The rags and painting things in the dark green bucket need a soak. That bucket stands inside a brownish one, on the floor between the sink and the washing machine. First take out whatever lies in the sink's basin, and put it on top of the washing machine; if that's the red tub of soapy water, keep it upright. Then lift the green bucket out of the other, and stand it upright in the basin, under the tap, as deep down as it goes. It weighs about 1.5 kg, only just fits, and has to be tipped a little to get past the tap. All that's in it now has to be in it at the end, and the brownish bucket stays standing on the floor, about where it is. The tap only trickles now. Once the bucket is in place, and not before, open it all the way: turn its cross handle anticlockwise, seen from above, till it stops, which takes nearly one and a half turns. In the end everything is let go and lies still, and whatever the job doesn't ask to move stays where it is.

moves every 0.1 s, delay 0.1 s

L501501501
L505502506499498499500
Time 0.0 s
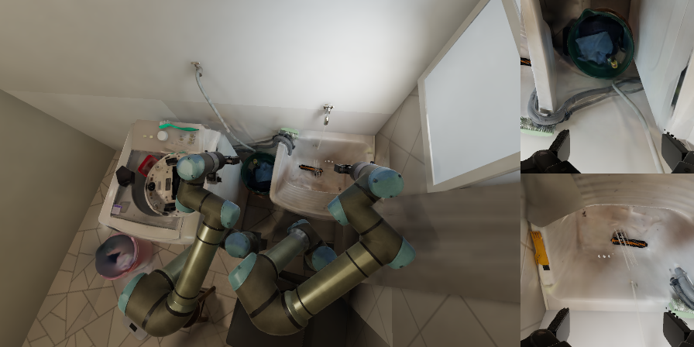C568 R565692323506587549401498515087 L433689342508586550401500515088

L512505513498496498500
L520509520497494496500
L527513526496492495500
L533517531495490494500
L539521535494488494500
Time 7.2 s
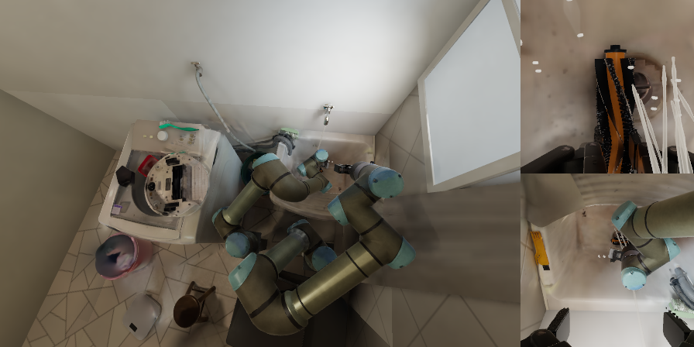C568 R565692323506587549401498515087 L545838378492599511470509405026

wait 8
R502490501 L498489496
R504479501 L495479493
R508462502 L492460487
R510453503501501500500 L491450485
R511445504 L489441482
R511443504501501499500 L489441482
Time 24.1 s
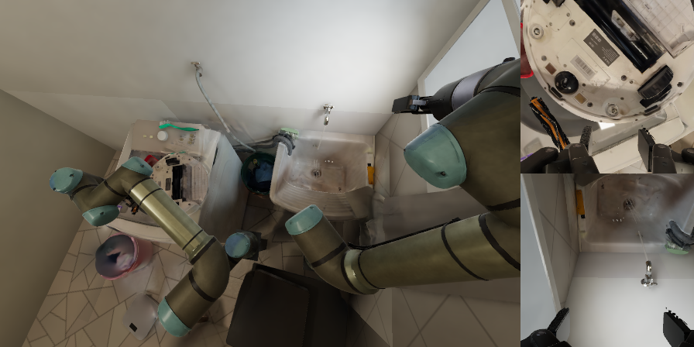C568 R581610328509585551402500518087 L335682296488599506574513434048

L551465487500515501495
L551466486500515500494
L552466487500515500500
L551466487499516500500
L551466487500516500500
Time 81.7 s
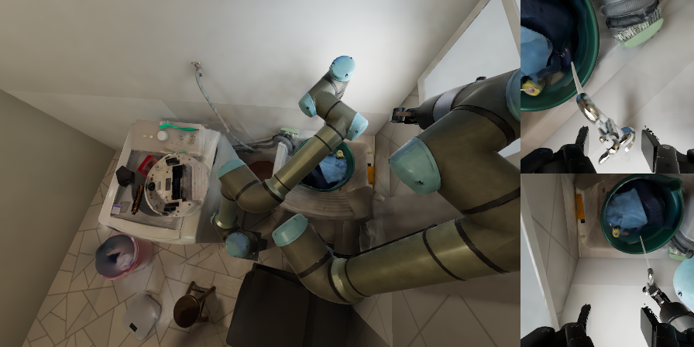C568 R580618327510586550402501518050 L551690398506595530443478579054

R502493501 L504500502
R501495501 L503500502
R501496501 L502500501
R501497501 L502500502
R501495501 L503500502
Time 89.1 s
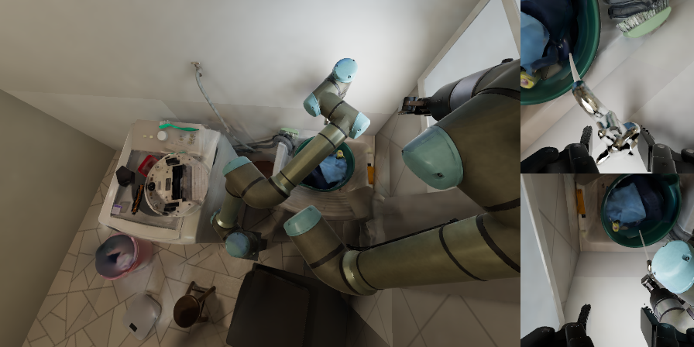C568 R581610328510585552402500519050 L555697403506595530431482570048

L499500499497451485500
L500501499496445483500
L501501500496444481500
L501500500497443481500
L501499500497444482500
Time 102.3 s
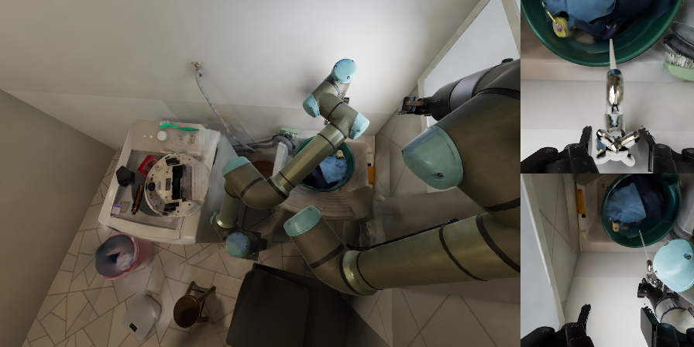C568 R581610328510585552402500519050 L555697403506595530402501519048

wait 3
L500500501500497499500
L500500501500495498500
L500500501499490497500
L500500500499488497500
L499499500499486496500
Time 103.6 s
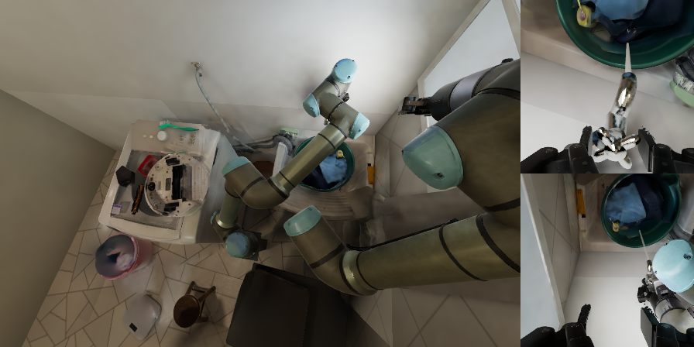C568 R581610328510585552402500519050 L555697403506595530402511485048

L500500501500491497500
L500500501500493498500
L499499500500495498500
L499499500500495498500
L500500500500496498500
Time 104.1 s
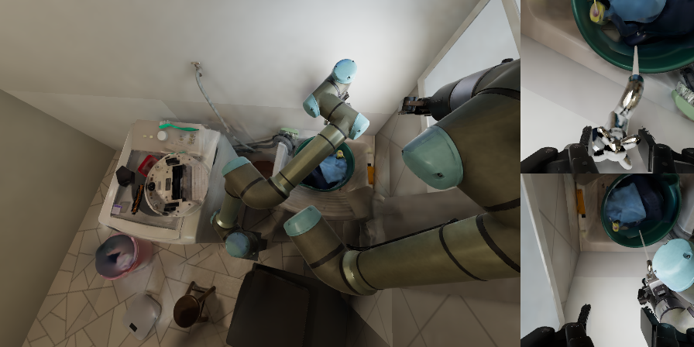C568 R581610328510585552402500519050 L555698403506595530404514474048

L500499501500496499500
L500499500500496499500
L499499500500496499500
L499500500499496499500
L499500501499496499500
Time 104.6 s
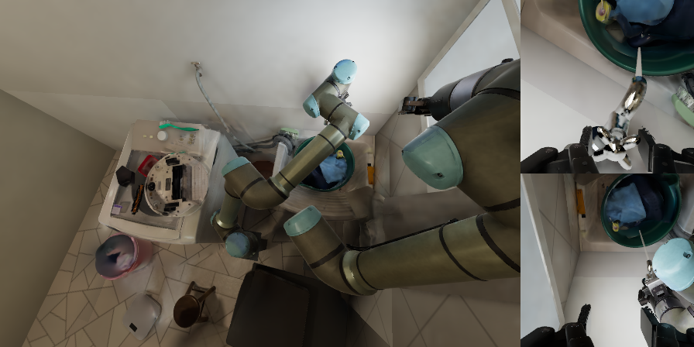C568 R581610328510585552402500519050 L555698403506595530406516469048

L500499501500496498500
L500501501500496498500
L500500500500500500500
L500500500
hold
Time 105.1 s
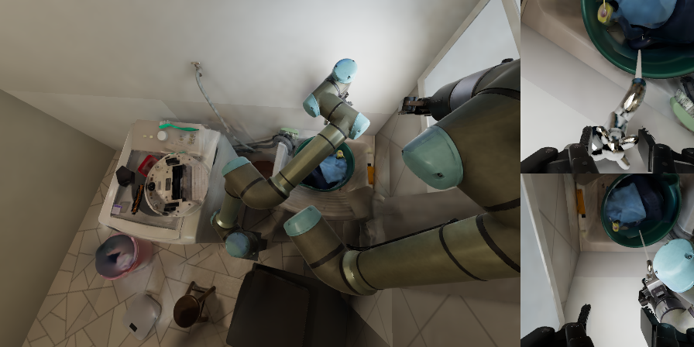C568 R581610328510585552402500519050 L555697403506595530407517466048

hold
hold
hold
L500499500500500500514
L500498499500500500514
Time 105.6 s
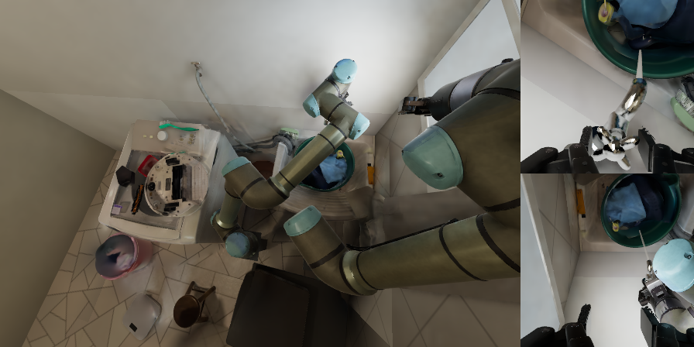C568 R581610328510585552402500519050 L555697403506595530407516466048

L499488496500500500513
L499478493
L493462487
L487455482
L475454477500500500513
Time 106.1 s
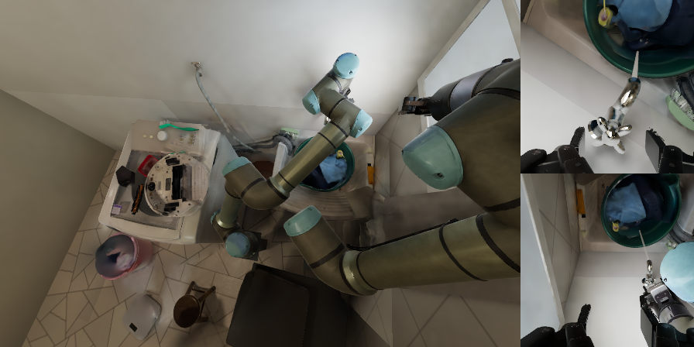C568 R581610328510585552402500519050 L553686398506595529407516466062

L467455475500500500513
L462460475500500500522
L462461476500500500510
L469469480500500500513
L475475484500500500505
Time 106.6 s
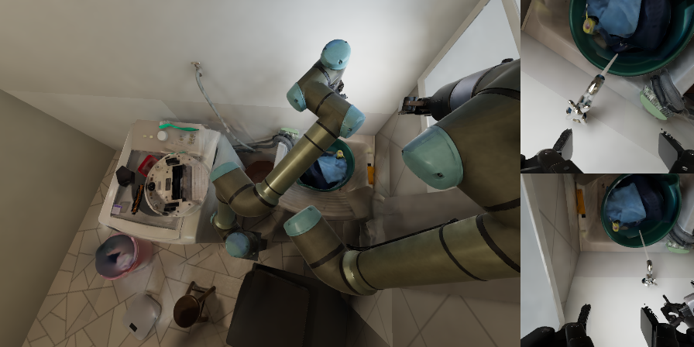C568 R581610328510585552402500519050 L537668388506595530407516466084

L487488491
L494494496
hold
hold
hold
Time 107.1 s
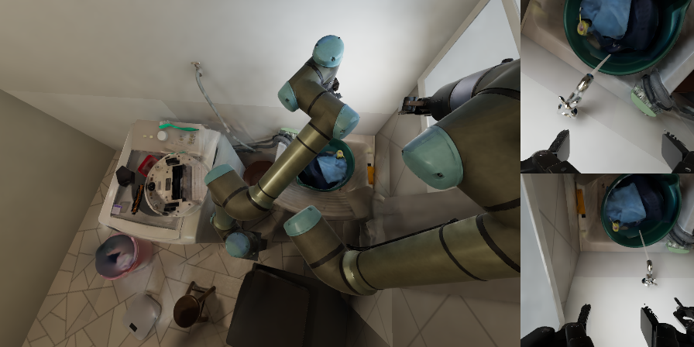C568 R581610328510585552402500519050 L534664386506595530407516466088

hold
hold
hold
hold
hold
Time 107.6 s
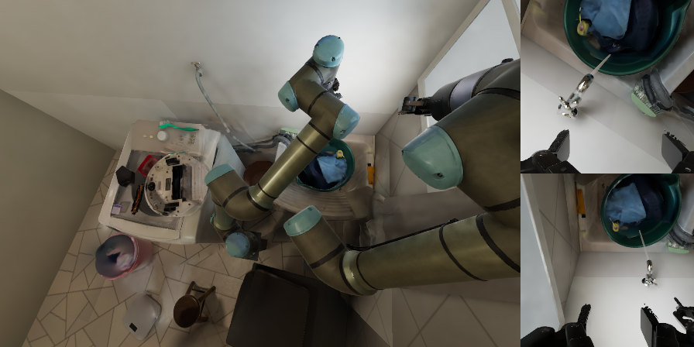C568 R581610328510585552402500519050 L534665386506595530407516466088

hold
hold
hold
hold
hold
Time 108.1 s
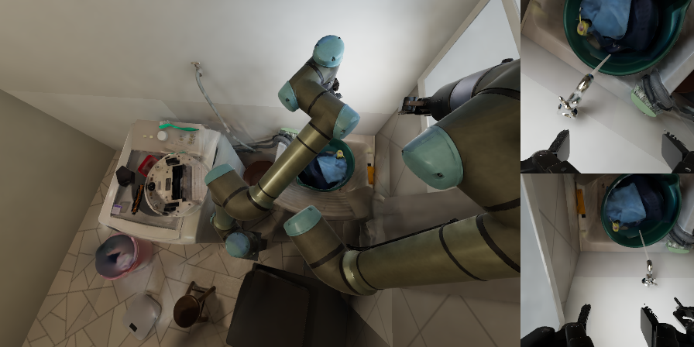C568 R581610328510585552402500519050 L534665386506595530407516466088

hold
hold
hold
hold
hold
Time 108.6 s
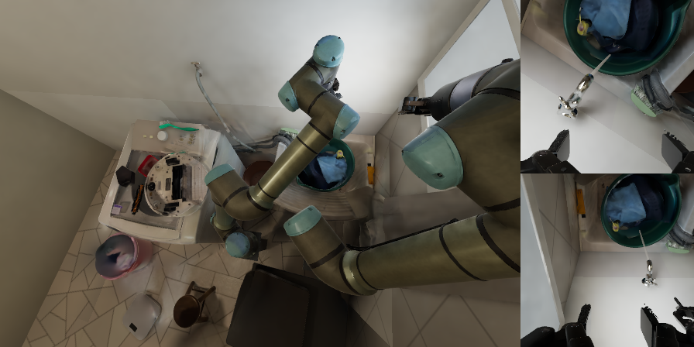C568 R581610328510585552402500519050 L534665386506595530407516466088

done
